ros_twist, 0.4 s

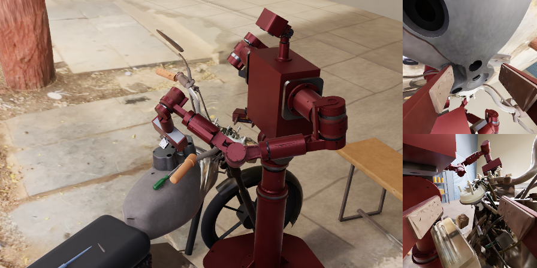R 62 -211 953, 57 81 13, 82 -58 0, 74. L 452 15 1032, -27 -56 -78, 50 -78 38, 57. Camera 876 1676 1980, -27 -84 -47, -95 31 0

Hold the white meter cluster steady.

right_twist: {linear: {x: 0.000, y: 0.000, z: 0.000}, angular: {x: 0.00, y: 0.00, z: 0.00}}
right_gripper: {position: 0.074}
left_twist: {linear: {x: 0.001, y: -0.008, z: -0.013}, angular: {x: 0.02, y: 0.06, z: 0.00}}
left_gripper: {position: 0.072}
